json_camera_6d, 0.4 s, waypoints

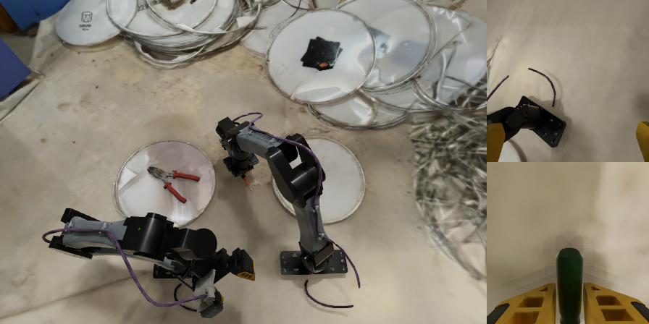R -9 34 1056, -1 46 89, 88 -42 23, 15. L -19 288 683, 69 66 31, -73 63 28, 93. Camera 966, 1 -46 -89
{"right": {"position": [-0.009, 0.034, 1.056], "rotation": [-0.478, -0.784, 0.396, 0.878, -0.419, 0.229], "gripper": 0.015}, "left": {"position": [-0.019, 0.288, 0.683], "rotation": [0.011, 0.419, -0.908, -0.728, 0.625, 0.280], "gripper": 0.093}}

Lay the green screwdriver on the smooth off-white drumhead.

{"right": {"position": [0.004, 0.012, 1.023], "rotation": [-0.480, -0.781, 0.400, 0.877, -0.420, 0.233], "gripper": 0.000}, "left": {"position": [-0.019, 0.288, 0.683], "rotation": [0.012, 0.420, -0.907, -0.728, 0.626, 0.280], "gripper": 0.093}}
